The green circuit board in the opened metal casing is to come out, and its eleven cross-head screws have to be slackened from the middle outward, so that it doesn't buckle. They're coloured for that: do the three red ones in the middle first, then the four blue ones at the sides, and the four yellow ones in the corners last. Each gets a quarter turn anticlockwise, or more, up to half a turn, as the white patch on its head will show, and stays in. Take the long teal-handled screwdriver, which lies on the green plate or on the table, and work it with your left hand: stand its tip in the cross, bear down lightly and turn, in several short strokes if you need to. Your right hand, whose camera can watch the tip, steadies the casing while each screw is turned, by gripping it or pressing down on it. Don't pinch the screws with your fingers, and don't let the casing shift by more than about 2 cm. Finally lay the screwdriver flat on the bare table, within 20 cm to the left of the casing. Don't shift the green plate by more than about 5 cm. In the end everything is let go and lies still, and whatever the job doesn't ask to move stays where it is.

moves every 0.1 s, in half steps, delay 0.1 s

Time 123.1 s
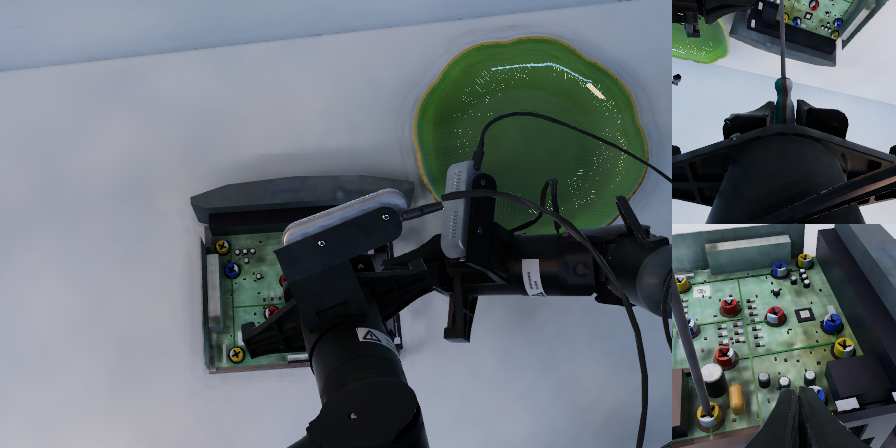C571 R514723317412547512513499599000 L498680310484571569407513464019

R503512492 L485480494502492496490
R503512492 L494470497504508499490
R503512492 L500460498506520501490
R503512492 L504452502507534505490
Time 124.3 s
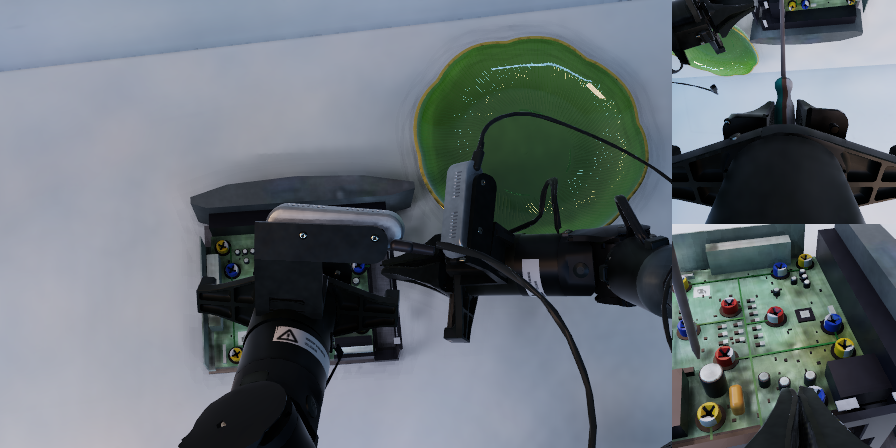C571 R514723317412547512513499599000 L497673310515568572401506515019

R503512492 L481480492513554508490
R503512492 L477480487513554508490
R503512492 L478480485513552508490
R503512492 L480480483513548506490
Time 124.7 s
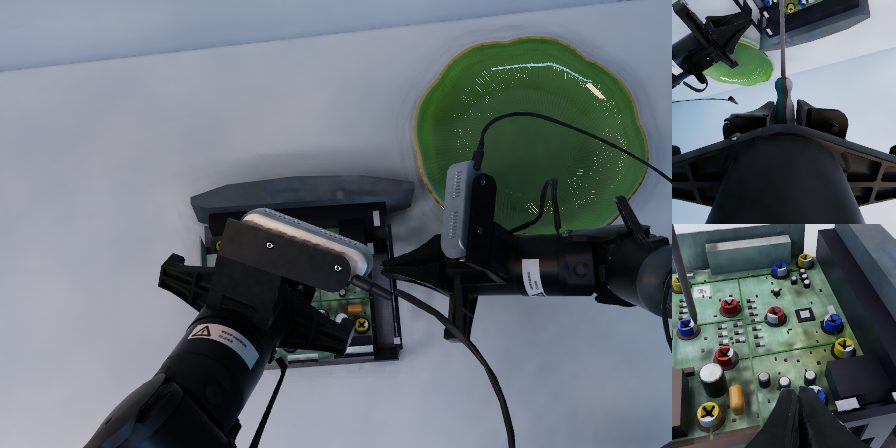C571 R514723317412547512513499599000 L493674309529568567408502538019

R503512492 L480480483513546506490
R503512492 L478480479515546506490
R503512492 L475480477515548506490
R503512492 L474484468515552508490
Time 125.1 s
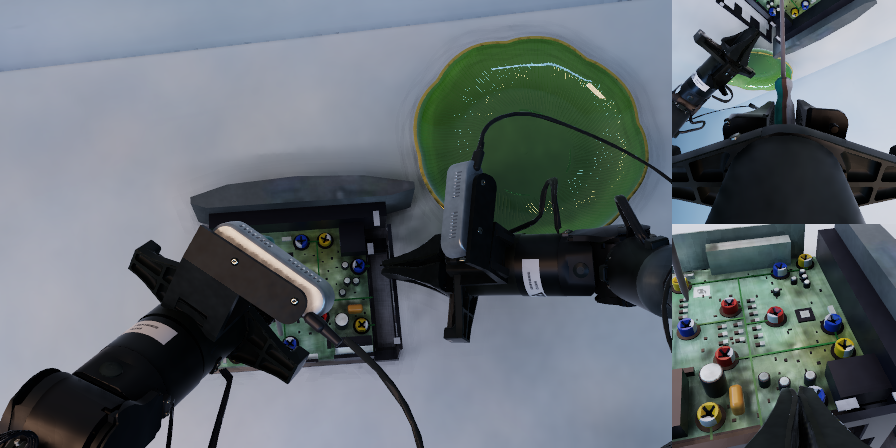C571 R514723317412547512513499599000 L489673305545567559422498562019

R503512492 L475488462513554508490
R503512492 L480490455513554508490
R503512492 L480492453513554508490
R503512492 L484498450515554508490
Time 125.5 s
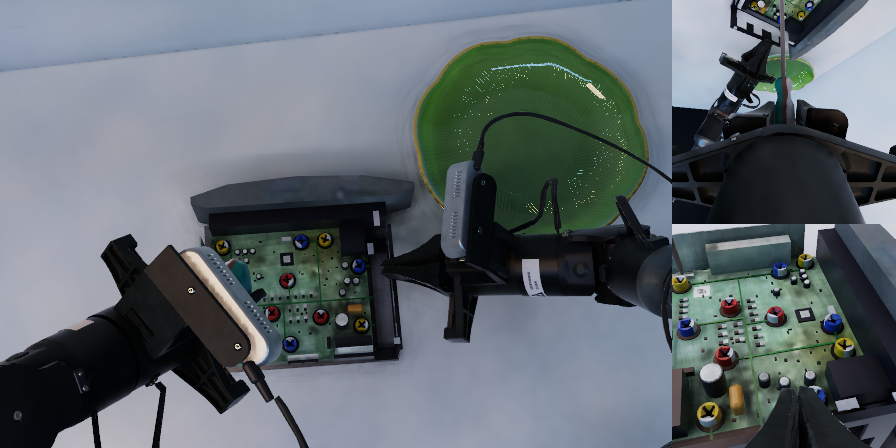C571 R514723317412547512513499599000 L485672300558566547442493581019

R503512492 L488500452515550508490
R503512492 L493500459511540505490
R503512492 L496502465509536505490
R503512492 L500504470509532505490
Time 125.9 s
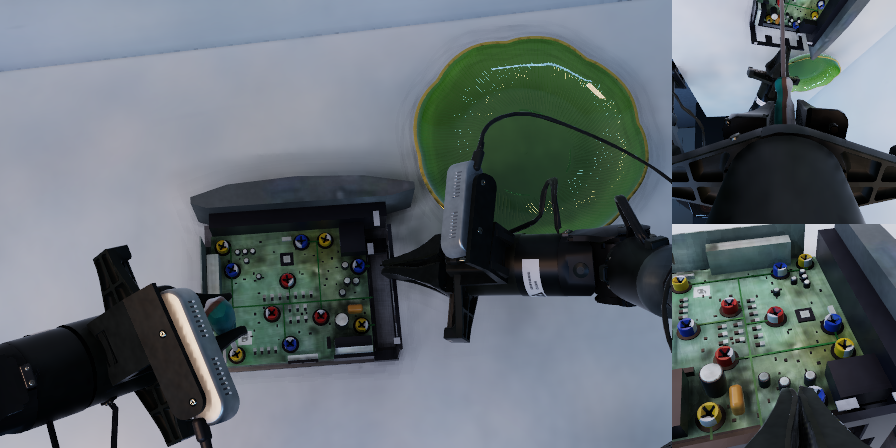C571 R514723317412547512513499599000 L483673294565566537460487591019

R503512492 L502506472507530505490
R503512492 L503506478506524503490
R503512492 L502510482504524502490
R503512492 L504512486503526504490
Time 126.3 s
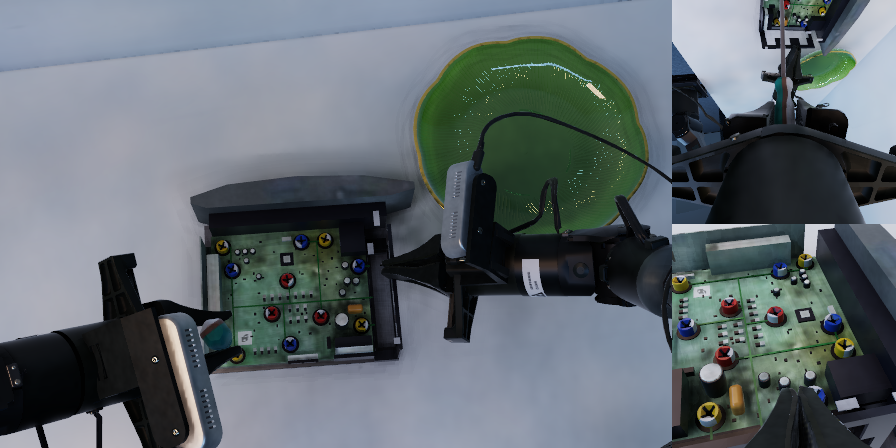C571 R514723317412547512513499599000 L483674291568566531473483595019

R503512494 L504510486501522504490
R503512492 L504506488504520502490
R503512492 L503502492504516502490
R503512492 L501498494504512502490
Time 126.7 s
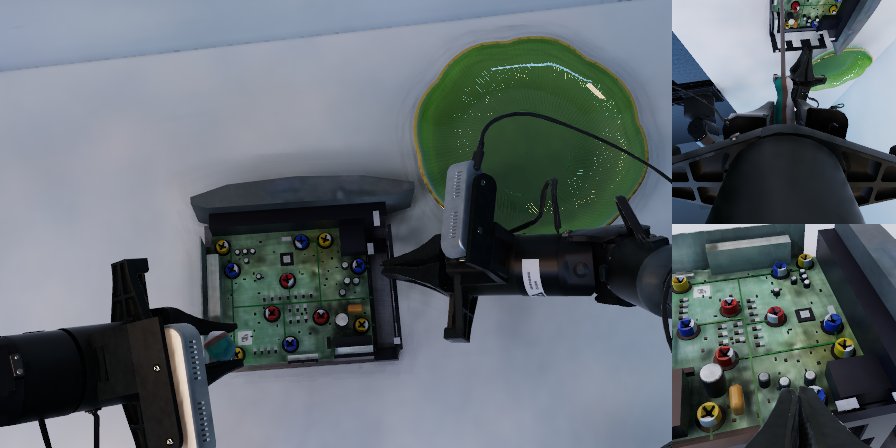C571 R514723317412547512513499599000 L483677289570568523484483597019

R503512492 L500496498504508502490
R503512492 L500494498504506501490
R503512492 L500494498504506501490
R503512492 L500496498504506501490
